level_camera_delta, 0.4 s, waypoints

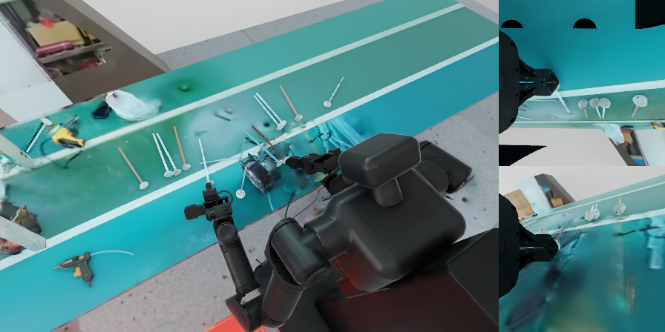R 193 1035 654, -56 66 50, 27 72 -64, 0. L -179 1039 519, -22 67 71, -19 -75 64, 0. Camera 1057, 0 85 52, 100 0 0

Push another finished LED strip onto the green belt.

R485500525500500500500 L495500520499503500500
